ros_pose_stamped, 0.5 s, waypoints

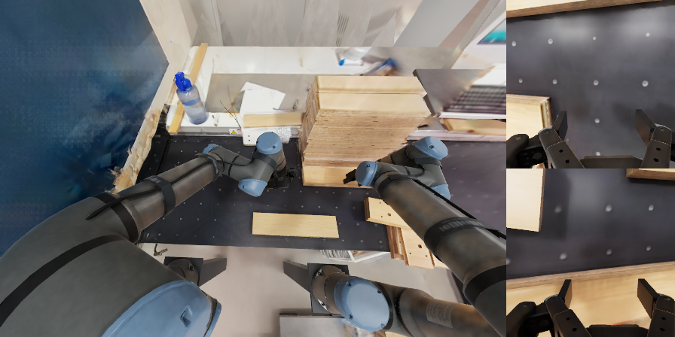R 411 -430 97, 0 26 -96, 1 96 26, 73. L 412 -111 99, 0 -26 -97, 1 97 -26, 75. Camera 116 -3 811, 44 3 -90, 4 -100 -1
right_pose: {position: {x: 0.4110, y: -0.4304, z: 0.0970}, orientation: {x: 0.006, y: 0.991, z: 0.133, w: 0.001}}
right_gripper: {position: 0.0726}
left_pose: {position: {x: 0.4122, y: -0.1107, z: 0.0994}, orientation: {x: 0.006, y: 0.992, z: -0.130, w: 0.001}}
left_gripper: {position: 0.0753}

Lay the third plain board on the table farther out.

right_pose: {position: {x: 0.4655, y: -0.5805, z: 0.0913}, orientation: {x: 0.006, y: 0.991, z: 0.133, w: -0.001}}
right_gripper: {position: 0.0725}
left_pose: {position: {x: 0.4681, y: -0.2606, z: 0.0945}, orientation: {x: 0.005, y: 0.992, z: -0.129, w: 0.001}}
left_gripper: {position: 0.0747}
